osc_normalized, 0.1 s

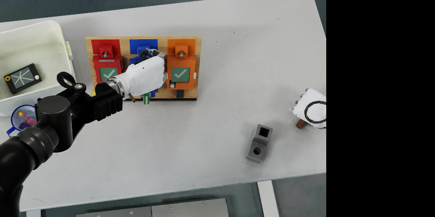R 445 -414 10, -10 9 -99, 66 75 0, 17, tips -63 124 174, -72 164 191, -67 123 143, -86 121 132, -107 126 124. L 560 12 145, 54 7 -84, 5 -100 -6, 70, tips 29 97 190, 30 197 197, 40 128 150, 61 130 141, 81 136 135. Camera 92 -1 1117, 35 -3 -94, -8 -100 0

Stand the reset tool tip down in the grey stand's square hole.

[0.000, 0.000, 0.000, 0.000, 0.000, 0.000, 1.00, 0.000, 0.000, 0.000, 0.000, 0.000, 0.000, 0.000, 0.000, 0.000, 0.000, 0.000, 0.000, 0.000, 0.000, 0.000, 0.000, 0.000, 0.000, 0.000, 0.000, 0.000, -0.14, 0.000, 0.000, 0.000, 0.000, 0.000, 0.000, 0.000, 0.000, 0.000, 0.000, 0.000, 0.000, 0.000, 0.000, 0.000]
